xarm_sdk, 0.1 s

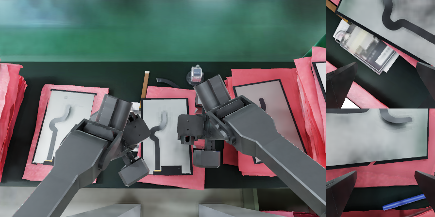R 295 -57 59, 21 23 -95, 98 -6 20, 86. L 255 131 65, 25 -14 -96, -84 -52 -14, 86. Camera 134 36 680, 33 0 -94, 0 -100 0
right.set_servo_cartesian([294.9, -56.7, 58.7, 168.3, -13.5, 89.5])
right.set_gripper_position(850)
left.set_servo_cartesian([254.7, 130.9, 65.1, -171.6, -14.2, -60.6])
left.set_gripper_position(850)

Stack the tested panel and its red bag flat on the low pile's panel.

right.set_servo_cartesian([284.2, -54.6, 57.8, 167.4, -15.5, 90.1])
left.set_servo_cartesian([268.3, 126.7, 66.0, -173.3, -14.0, -60.6])
